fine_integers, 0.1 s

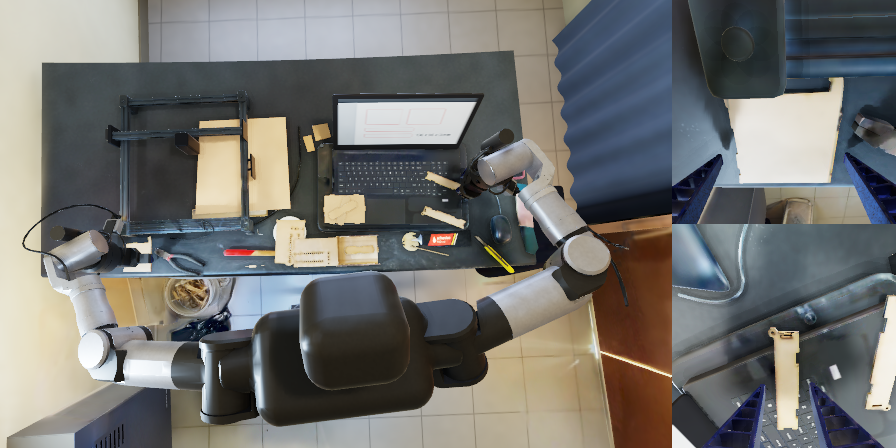R 351 -409 83, 0 0 -100, -88 48 0, 38. L 255 600 18, 0 0 -100, -10 -99 0, 103. Camera 175 -14 1234, 9 -1 -100, -13 -99 0
35135,-40943,8265,-15971,26999,-7,3835,25487,59962,1831,-31359,1609,76,10340

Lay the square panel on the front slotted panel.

35133,-40946,8262,-15965,26999,-11,3910,25466,59886,1434,-31367,1600,69,10340
